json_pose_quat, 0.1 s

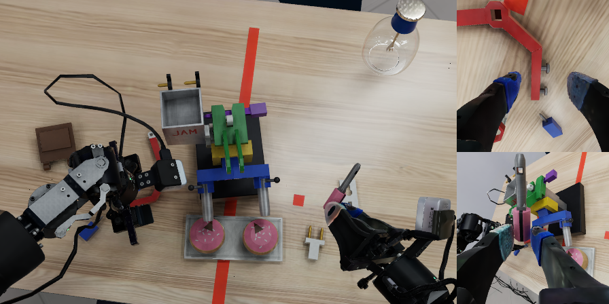R 221 -139 252, 70 64 -31, 24 -62 -74, 15. L 246 147 31, 5 -13 -99, -92 -38 0, 45. Camera 60 -25 895, 32 4 -95, 12 -99 0
{"right": {"position": [0.221, -0.139, 0.252], "rotation": [0.429, -0.806, 0.063, -0.404], "gripper": 0.015}, "left": {"position": [0.246, 0.147, 0.031], "rotation": [0.039, 0.829, -0.555, 0.056], "gripper": 0.045}}

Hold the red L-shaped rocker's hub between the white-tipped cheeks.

{"right": {"rotation": [0.428, -0.806, 0.063, -0.404], "gripper": 0.000}, "left": {"position": [0.248, 0.148, 0.027], "rotation": [0.036, 0.827, -0.558, 0.055], "gripper": 0.044}}
